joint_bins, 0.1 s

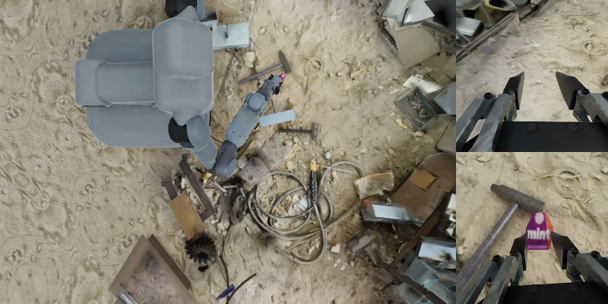R joints -44 64 -40 84 27 -27 9, 408 52 73, 48 45 -75, 78 -61 13, 33. L joints 95 -52 -59 -93 -23 18 37, 409 483 247, 77 -21 -60, -27 -96 -1, 44. Camera 162 -244 2022, -2 -4 -100, 100 -2 -2

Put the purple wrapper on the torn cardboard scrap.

131 127 118 131 120 128 122 42 128 128 128 128 128 128 128 111
